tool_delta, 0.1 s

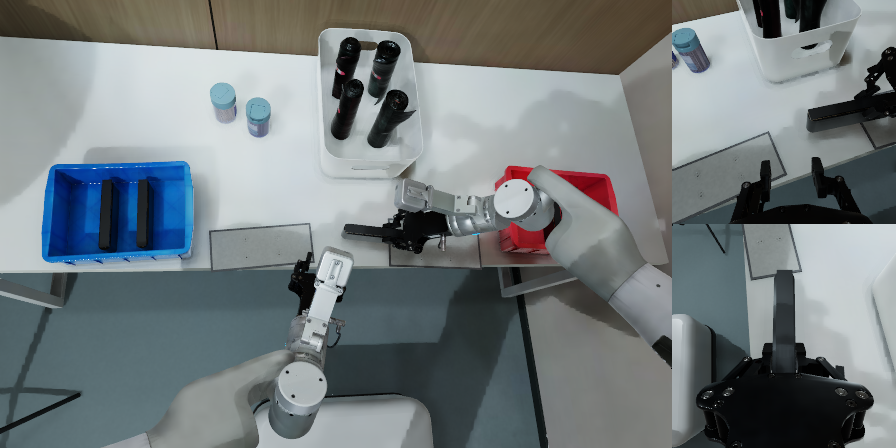R 226 788 235, -59 80 4, 7 0 100, 20. L 87 740 159, 18 57 80, 98 0 -22, 39. Camera 875, 14 94 30, 99 -15 0

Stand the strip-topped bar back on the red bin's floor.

R471503459487501518489 L500500500500500500501
